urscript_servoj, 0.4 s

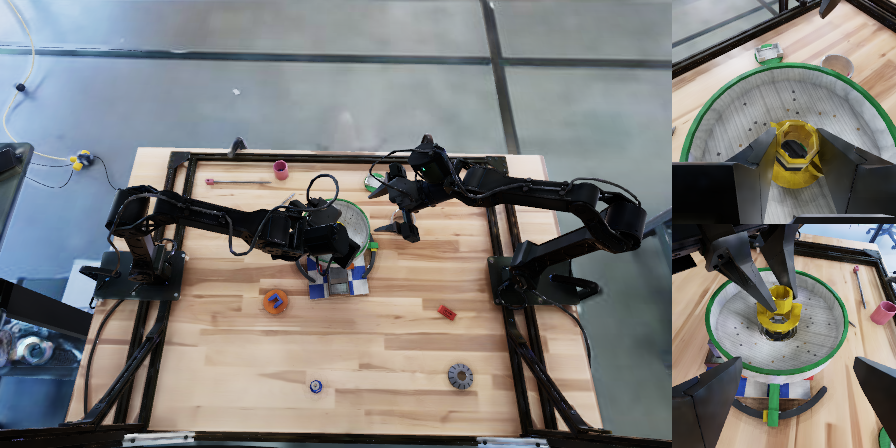R joints -27 77 49 -12 -26 -25, 106 -88 189, -7 80 -59, 99 14 7, 79. L joints -2 105 81 -34 -36 -44, 78 8 167, 56 -44 -70, -62 -79 1, 28. Camera -314 6 1024, 42 0 -91, 1 -100 1
servoj([-0.4643, 1.3510, 0.8631, -0.2169, -0.4452, -0.4429]) # right
rq_move(4) # right
servoj([-0.0359, 1.8390, 1.4143, -0.5904, -0.6317, -0.7731]) # left
rq_move(166) # left

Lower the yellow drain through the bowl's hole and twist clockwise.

rq_move(1) # right
servoj([-0.0333, 1.8428, 1.3847, -0.5527, -0.6255, -0.7659]) # left
rq_move(254) # left
